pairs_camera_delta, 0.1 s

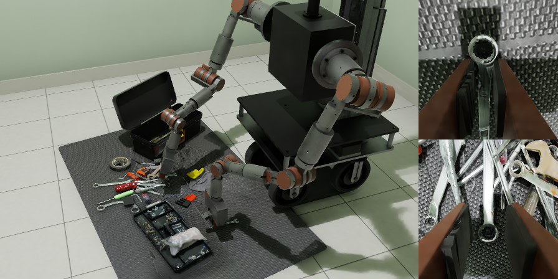R -215 158 2087, -32 78 54, 1 -57 82, 23. L 27 353 1890, 0 83 56, -34 -52 78, 12. Camera 1381, 0 -83 -56

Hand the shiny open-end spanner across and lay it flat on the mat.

R: position x=+0 y=+0 z=+0 grip=-1 | L: position x=-1 y=+1 z=+1 rotation rx=+0.2 ry=-0.2 rz=+0.1 grip=-12
